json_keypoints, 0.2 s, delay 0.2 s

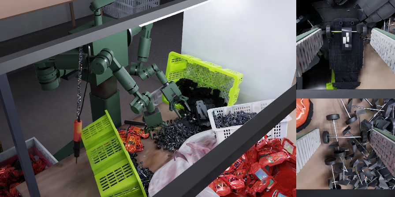R 436 -48 26, 2 29 -96, 67 71 23, 68. L 483 187 62, 56 13 -82, -41 -81 -41, 66. Camera 1213 -1298 1292, -46 68 -56, 83 56 0
{"right": {"points": [433.7, -82.7, 141.0, 406.9, -79.7, 16.0, 465.7, -17.1, 36.0]}, "left": {"points": [416.1, 171.4, 160.6, 465.1, 151.5, 44.6, 500.7, 221.5, 79.5]}}

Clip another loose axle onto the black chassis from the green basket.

{"right": {"points": [433.8, -81.9, 140.1, 406.5, -79.7, 14.9, 466.6, -15.6, 35.4]}, "left": {"points": [416.8, 172.8, 156.2, 465.7, 152.7, 40.2, 501.4, 223.1, 75.2]}}
